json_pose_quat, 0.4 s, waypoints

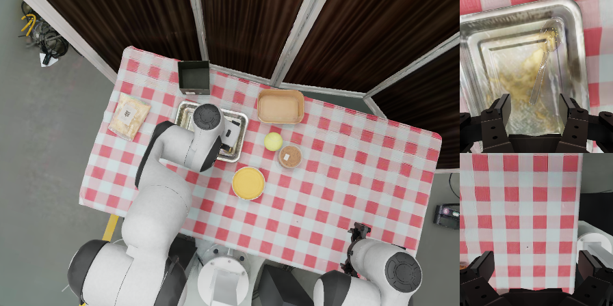R 325 -245 292, -1 -2 -100, -100 -2 1, 85. L 549 221 92, 2 1 -100, -99 10 -2, 50. Camera 379 113 1309, 10 3 -99, 29 -96 0
{"right": {"position": [0.325, -0.245, 0.292], "rotation": [0.011, 0.713, -0.701, 0.001], "gripper": 0.085}, "left": {"position": [0.549, 0.221, 0.092], "rotation": [0.013, -0.671, 0.741, -0.003], "gripper": 0.050}}

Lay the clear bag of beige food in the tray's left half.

{"left": {"position": [0.534, 0.269, 0.102], "rotation": [-0.001, -0.886, 0.464, 0.000], "gripper": 0.076}}
